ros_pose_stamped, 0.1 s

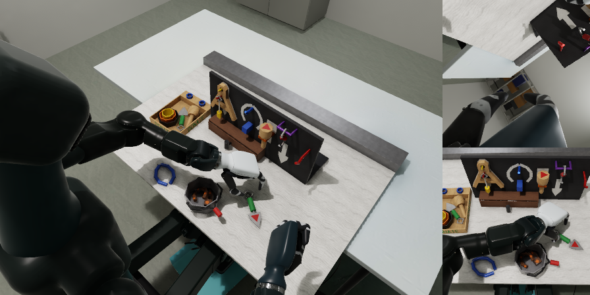R 380 -352 255, 89 -8 -46, 34 78 52, 21, tips -6 71 199, 0 111 197, -12 80 139, -35 88 135, -57 99 133. L 482 -140 79, -14 -37 -92, 86 -51 7, 46, tips -17 72 180, -7 171 173, 5 111 123, 28 117 119, 51 127 115. Camera 28 -422 942, 47 43 -77, 67 -74 0
right_pose: {position: {x: 0.3797, y: -0.3517, z: 0.2550}, orientation: {x: 0.299, y: 0.799, z: 0.138, w: 0.503}}
right_gripper: {position: 0.0214}
right_thumb: {thumb_x: -0.0065, thumb_y: 0.0714, thumb_z: 0.1995}
right_index: {index_x: 0.0001, index_y: 0.1114, index_z: 0.1966}
right_middle: {middle_x: -0.0121, middle_y: 0.0802, middle_z: 0.1386}
right_ring: {ring_x: -0.0349, ring_y: 0.0884, ring_z: 0.1347}
right_little: {little_x: -0.0573, little_y: 0.0993, little_z: 0.1333}
left_pose: {position: {x: 0.4818, y: -0.1397, z: 0.0789}, orientation: {x: 0.853, y: 0.480, z: -0.157, w: 0.129}}
left_gripper: {position: 0.0464}
left_thumb: {thumb_x: -0.0169, thumb_y: 0.0721, thumb_z: 0.1799}
left_index: {index_x: -0.0073, index_y: 0.1707, index_z: 0.1730}
left_middle: {middle_x: 0.0049, middle_y: 0.1108, middle_z: 0.1231}
left_ring: {ring_x: 0.0280, ring_y: 0.1172, ring_z: 0.1188}
left_little: {little_x: 0.0512, little_y: 0.1274, little_z: 0.1150}

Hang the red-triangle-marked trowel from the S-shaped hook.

right_pose: {position: {x: 0.3812, y: -0.3517, z: 0.2584}, orientation: {x: 0.299, y: 0.797, z: 0.139, w: 0.505}}
right_gripper: {position: 0.0253}
right_thumb: {thumb_x: -0.0066, thumb_y: 0.0722, thumb_z: 0.1993}
right_index: {index_x: 0.0000, index_y: 0.1105, index_z: 0.1963}
left_pose: {position: {x: 0.4717, y: -0.1527, z: 0.0693}, orientation: {x: 0.870, y: 0.470, z: -0.126, w: 0.075}}
left_gripper: {position: 0.0437}
left_thumb: {thumb_x: -0.0170, thumb_y: 0.0712, thumb_z: 0.1795}
left_index: {index_x: -0.0074, index_y: 0.1714, index_z: 0.1729}
